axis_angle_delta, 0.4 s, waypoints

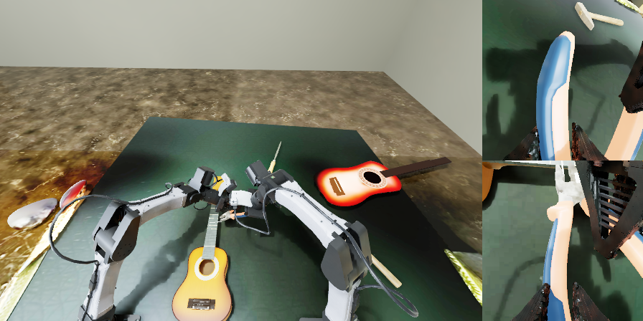R 336 -90 165, 13 35 -93, 99 1 14, 17. L 383 -52 134, -7 -90 -43, -90 -13 42, 21. Camera -77 -66 857, 70 1 -71, 2 -100 1

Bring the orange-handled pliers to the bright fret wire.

right position: 0.3 0.0 -1.3; rotation: -0.13 -0.82 -0.56 1.4; gripper: 0.0
left position: 1.6 0.5 -0.8; rotation: -0.22 0.44 0.87 10.2; gripper: 0.0
